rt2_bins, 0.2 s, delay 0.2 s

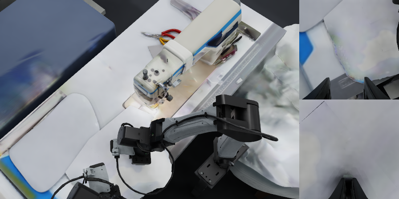R 229 41 23, 24 29 -93, 77 -64 0, 9. L 177 213 181, 47 -5 -88, -40 -90 -16, 39. Camera -27 206 1128, 31 -30 -90, -70 -72 0

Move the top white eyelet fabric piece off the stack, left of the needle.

0 128 128 128 128 128 128 181 128 128 128 128 128 128 152
